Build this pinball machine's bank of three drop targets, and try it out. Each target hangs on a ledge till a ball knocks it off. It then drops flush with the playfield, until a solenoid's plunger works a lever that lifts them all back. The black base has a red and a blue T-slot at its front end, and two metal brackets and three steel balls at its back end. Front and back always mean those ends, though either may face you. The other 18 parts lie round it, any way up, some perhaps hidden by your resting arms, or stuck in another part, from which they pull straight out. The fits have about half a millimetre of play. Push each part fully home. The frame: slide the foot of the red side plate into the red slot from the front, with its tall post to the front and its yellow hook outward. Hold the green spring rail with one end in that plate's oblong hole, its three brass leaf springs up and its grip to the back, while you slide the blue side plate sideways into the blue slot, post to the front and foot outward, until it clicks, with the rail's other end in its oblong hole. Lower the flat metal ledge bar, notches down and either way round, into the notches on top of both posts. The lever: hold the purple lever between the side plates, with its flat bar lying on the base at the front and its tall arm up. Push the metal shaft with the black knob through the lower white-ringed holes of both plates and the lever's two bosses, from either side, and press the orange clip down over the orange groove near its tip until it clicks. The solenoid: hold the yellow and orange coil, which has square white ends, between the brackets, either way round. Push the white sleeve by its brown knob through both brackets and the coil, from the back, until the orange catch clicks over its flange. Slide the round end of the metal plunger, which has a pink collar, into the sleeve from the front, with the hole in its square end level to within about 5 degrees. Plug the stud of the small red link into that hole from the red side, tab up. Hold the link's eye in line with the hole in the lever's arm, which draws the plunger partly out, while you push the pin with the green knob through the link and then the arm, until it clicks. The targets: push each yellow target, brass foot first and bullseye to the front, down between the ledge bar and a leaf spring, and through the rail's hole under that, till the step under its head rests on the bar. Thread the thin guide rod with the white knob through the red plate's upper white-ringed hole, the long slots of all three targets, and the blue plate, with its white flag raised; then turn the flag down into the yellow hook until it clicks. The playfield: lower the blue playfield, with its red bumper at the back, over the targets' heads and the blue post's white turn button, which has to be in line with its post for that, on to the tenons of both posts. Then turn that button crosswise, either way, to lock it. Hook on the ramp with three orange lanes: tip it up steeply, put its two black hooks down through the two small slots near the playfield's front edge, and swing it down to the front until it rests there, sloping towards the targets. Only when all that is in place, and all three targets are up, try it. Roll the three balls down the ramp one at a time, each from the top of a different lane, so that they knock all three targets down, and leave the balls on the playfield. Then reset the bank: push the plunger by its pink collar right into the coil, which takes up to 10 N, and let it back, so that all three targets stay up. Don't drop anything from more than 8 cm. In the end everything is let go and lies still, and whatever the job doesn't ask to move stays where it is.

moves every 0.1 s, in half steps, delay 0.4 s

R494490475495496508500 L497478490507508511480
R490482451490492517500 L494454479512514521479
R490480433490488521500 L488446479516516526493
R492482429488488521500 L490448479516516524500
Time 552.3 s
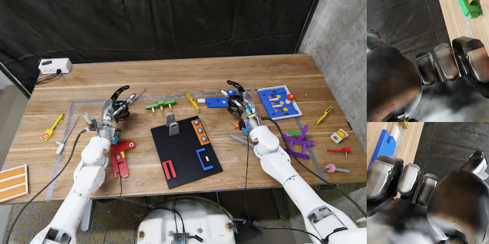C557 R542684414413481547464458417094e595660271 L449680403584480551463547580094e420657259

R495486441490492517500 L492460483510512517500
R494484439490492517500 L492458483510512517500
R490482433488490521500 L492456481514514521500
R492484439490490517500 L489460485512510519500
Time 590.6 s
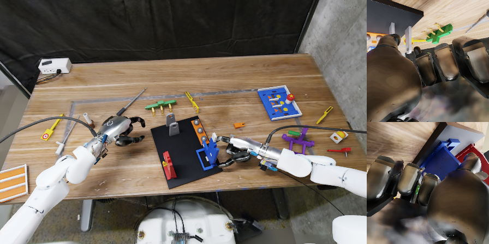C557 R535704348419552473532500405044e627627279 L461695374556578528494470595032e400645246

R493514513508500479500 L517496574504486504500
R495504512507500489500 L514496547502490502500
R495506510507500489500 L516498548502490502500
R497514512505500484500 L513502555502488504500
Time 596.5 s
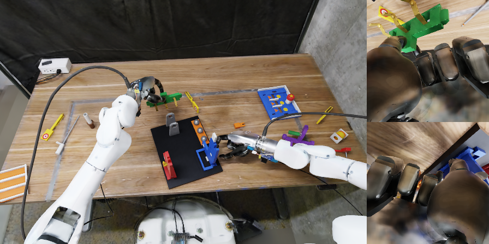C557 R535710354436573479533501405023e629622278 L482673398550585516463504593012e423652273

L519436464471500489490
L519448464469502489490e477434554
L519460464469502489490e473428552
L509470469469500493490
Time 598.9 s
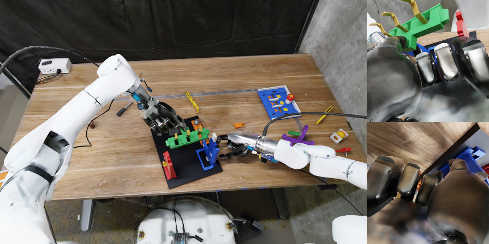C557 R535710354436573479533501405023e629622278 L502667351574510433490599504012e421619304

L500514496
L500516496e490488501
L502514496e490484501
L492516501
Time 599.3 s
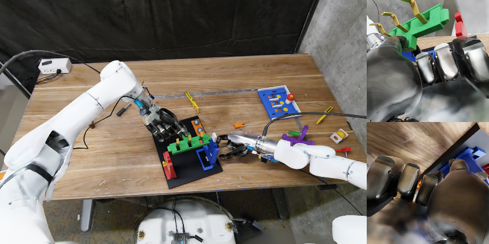C557 R535710354436573479533501405023e629622278 L503670349574507433491600500012e420618304

L496508500
hold
hold
hold
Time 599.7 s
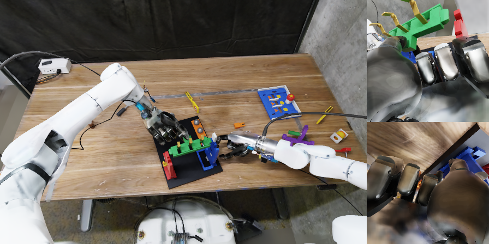C557 R535710354436573479533501405023e629622278 L503673348574507433491600500012e420618304

hold
L504514504500498500490
L509528507502496500490
L510536503
L506536499e504502500
L502538500e504496504
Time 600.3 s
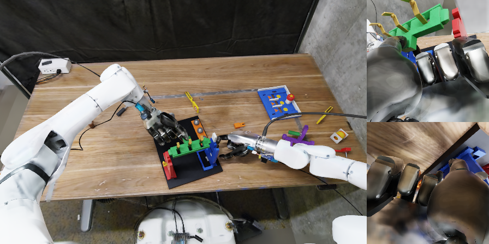C557 R535710354436573479533501405023e629622278 L503675348574507433491600500012e420618304

L494544503
L496526502
L500522498
L502524500
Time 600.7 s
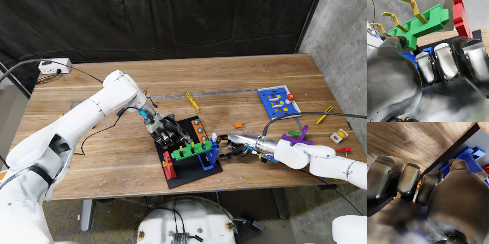C557 R535710354436573479533501405023e629622278 L505682348575507434492600501012e421620303

L500528500
L500516500
L500512500e502492504
L502514500e501492506
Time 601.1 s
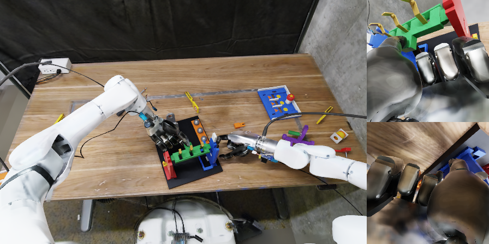C557 R535710354436573479533501405023e629622278 L504687348575507434491600501012e422621304

L496518502
L496516502
L502514500
L502512500
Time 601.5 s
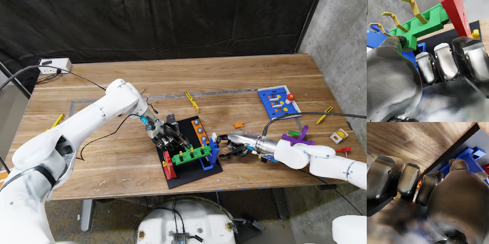C557 R535710354436573479533501405023e629622278 L505690348575507434491600500012e422622304

L500506500
hold
hold
hold
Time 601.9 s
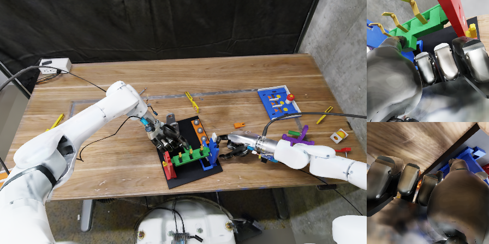C557 R535710354436573479533501405023e629622278 L505693348575507434491600501012e423622304

L498502500
L494502497
L490502495
L486502495
L488500495
L490500495
L492500495
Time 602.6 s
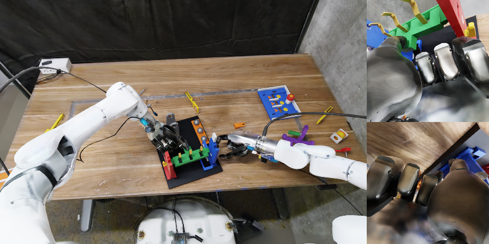C557 R535710354436573479533501405023e629622278 L503694348575507434491600501012e423622303

L494500497
L496500498
hold
hold
